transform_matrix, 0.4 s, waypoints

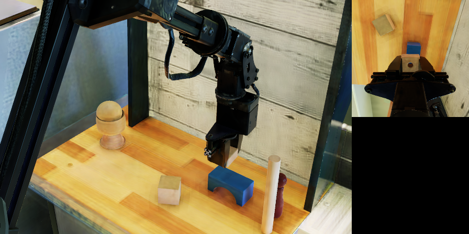R 393 55 75, 0 0 -100, 99 13 0, 30. Camera -85 -266 508, 63 54 -55, 65 -76 0
matrix: -0.131 0.991 0.005 0.393 0.991 0.131 0.003 0.055 0.002 0.005 -1.000 0.075; gripper: 0.030

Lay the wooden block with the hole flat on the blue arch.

matrix: -0.057 0.998 -0.004 0.397 0.998 0.057 0.003 0.043 0.003 -0.003 -1.000 0.057; gripper: 0.000
